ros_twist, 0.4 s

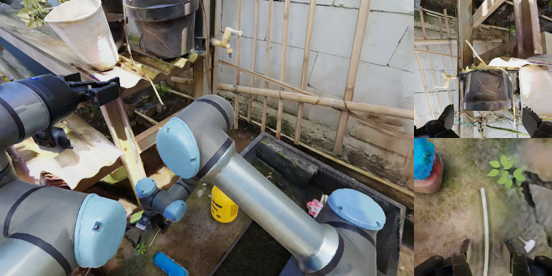R 434 117 17, 0 0 -100, 80 61 0, 46. L 408 149 758, 78 -60 -19, 62 79 5, 88. Camera -86 138 961, 68 -35 -65, -46 -89 0

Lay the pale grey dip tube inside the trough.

right_twist: {linear: {x: -0.003, y: 0.000, z: 0.000}, angular: {x: 0.00, y: 0.00, z: 0.00}}
right_gripper: {position: 0.023}
left_twist: {linear: {x: 0.000, y: 0.000, z: 0.000}, angular: {x: 0.00, y: 0.00, z: 0.00}}
left_gripper: {position: 0.088}
